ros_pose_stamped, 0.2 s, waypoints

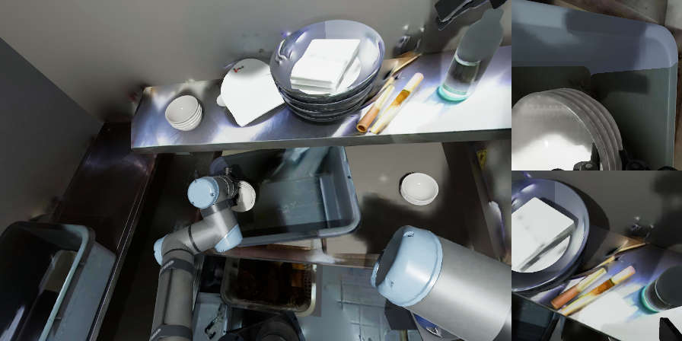R 389 -349 731, 50 5 -86, 6 -100 -3, 87. L 503 195 248, 50 -8 -86, 85 -15 50, 18. Camera 6 -3 1062, 54 12 -83, -19 -95 -26
right_pose: {position: {x: 0.3894, y: -0.3494, z: 0.7310}, orientation: {x: -0.965, y: -0.025, z: -0.260, w: 0.020}}
right_gripper: {position: 0.0872}
left_pose: {position: {x: 0.5033, y: 0.1949, z: 0.2484}, orientation: {x: 0.740, y: 0.619, z: 0.170, w: 0.198}}
left_gripper: {position: 0.0179}

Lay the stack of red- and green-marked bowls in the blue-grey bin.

left_pose: {position: {x: 0.5368, y: 0.1859, z: 0.1901}, orientation: {x: 0.739, y: 0.621, z: 0.169, w: 0.201}}
left_gripper: {position: 0.0000}
